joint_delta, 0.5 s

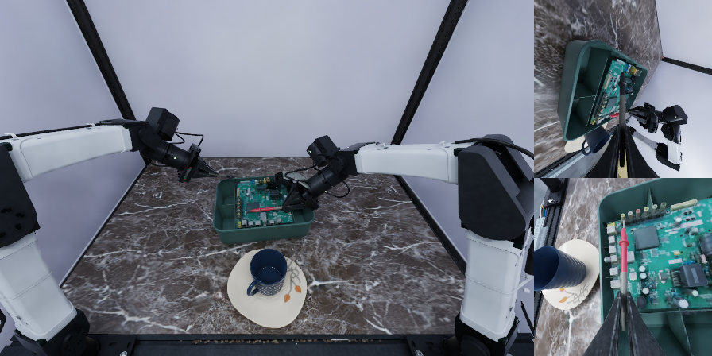R joints 35 115 87 -37 -43 -42, 324 -50 118, -12 75 -65, 98 -1 -18, 7. L joints -19 105 89 -43 41 -59, 394 165 188, 19 -74 -64, 44 -52 73, 7. Camera -86 2 578, 76 1 -65, 0 -100 -1

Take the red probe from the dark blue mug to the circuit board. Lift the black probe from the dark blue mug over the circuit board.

R507547524497490451493 L500500500500500500493
